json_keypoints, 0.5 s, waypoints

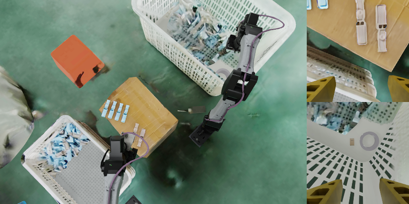R 185 -674 451, 12 -21 -97, -87 -50 0, 41. L 220 65 390, 18 -33 -93, -89 -45 -1, 60. Camera 82 20 1506, 18 -18 -97, -71 -70 0
{"right": {"points": [171.0, -648.4, 567.7, 211.9, -658.5, 451.2, 158.6, -688.9, 451.3]}, "left": {"points": [197.7, 105.3, 500.7, 183.9, 47.4, 389.2, 255.1, 83.4, 390.2]}}

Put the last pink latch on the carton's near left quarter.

{"right": {"points": [171.0, -648.4, 567.8, 211.9, -658.3, 451.3, 158.4, -688.9, 451.4]}, "left": {"points": [193.2, 111.7, 507.3, 177.3, 50.9, 397.4, 249.9, 85.3, 397.3]}}
